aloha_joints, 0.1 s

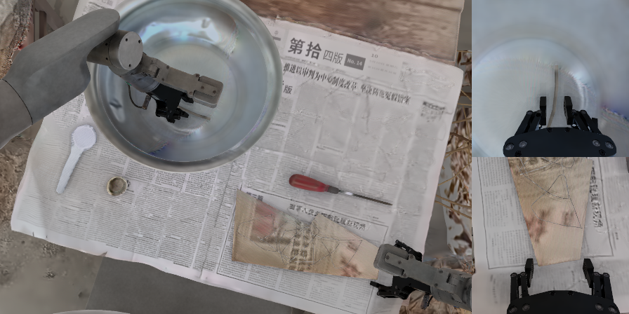R joints 27 70 -67 -78 18 -11 50, 303 -341 22, 4 51 -86, 100 -8 0, 65. L joints -58 27 83 -57 -13 16 -58, 479 113 41, 0 -39 -92, -100 2 -1, 23. Camera 234 -70 1137, 16 5 -99, 31 -95 0
[-1.014, 0.477, 1.457, -0.987, -0.234, 0.281, -1.010, 0.33, 0.470, 1.222, -1.169, -1.367, 0.312, -0.183, 0.867, 0.94]

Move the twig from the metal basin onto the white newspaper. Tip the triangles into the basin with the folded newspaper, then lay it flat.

[-1.006, 0.449, 1.467, -0.962, -0.226, 0.285, -1.001, 0.32, 0.468, 1.209, -1.173, -1.376, 0.304, -0.165, 0.854, 0.96]
